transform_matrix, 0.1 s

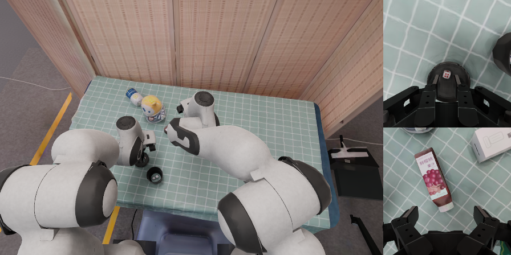R 541 15 138, 13 16 -98, 49 -87 -8, 85. L 440 240 48, 0 0 -100, -96 -27 0, 23. Camera 63 7 1041, 48 -1 -88, 3 -100 2
right matrix: 0.861 0.493 0.126 0.541 0.473 -0.867 0.159 0.015 0.187 -0.077 -0.979 0.138; gripper: 0.085
left matrix: 0.267 -0.964 -0.003 0.440 -0.964 -0.267 0.001 0.240 -0.001 0.002 -1.000 0.048; gripper: 0.023

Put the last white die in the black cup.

right matrix: 0.861 0.493 0.126 0.541 0.473 -0.867 0.159 0.015 0.187 -0.078 -0.979 0.138
left matrix: 0.281 -0.960 -0.002 0.440 -0.960 -0.281 0.001 0.240 -0.001 0.002 -1.000 0.045
